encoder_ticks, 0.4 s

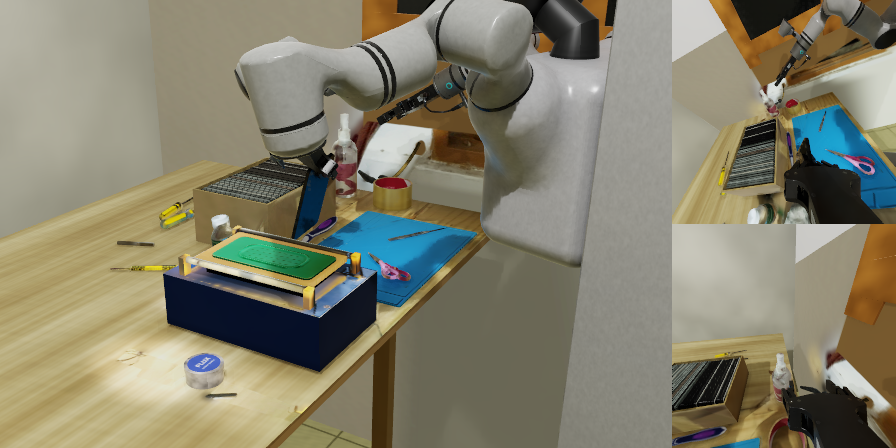R joints 29 120 -70 -108 -162 -77 175, 523 -214 178, 82 15 -56, 18 -98 -1, 64. L joints -7 -59 101 115 79 45 -118, 344 158 180, 43 -64 -63, -90 -25 -37, 6. Camera -544 946 555, 68 -63 -37, -68 -73 0
2381,3415,1255,822,210,1173,4040,64,1970,1380,3201,3360,2942,2556,704,6

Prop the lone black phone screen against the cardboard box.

2381,3415,1255,822,210,1173,4040,64,1744,1359,3273,3219,2933,2650,582,0
